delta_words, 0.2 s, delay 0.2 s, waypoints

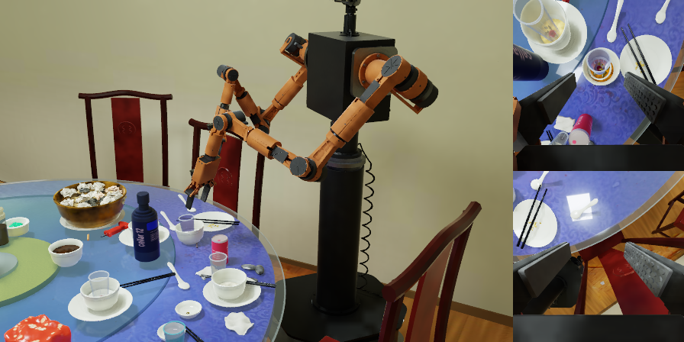R -175 706 2146, -24 96 -11, -36 1 93, 72. L -207 751 1732, -29 93 21, 58 0 82, 68. Camera 909, 0 34 94, 100 0 0

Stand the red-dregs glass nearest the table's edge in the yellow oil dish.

R right 0 tipaway 0 L right 2 up 2 tipright 1 open 2
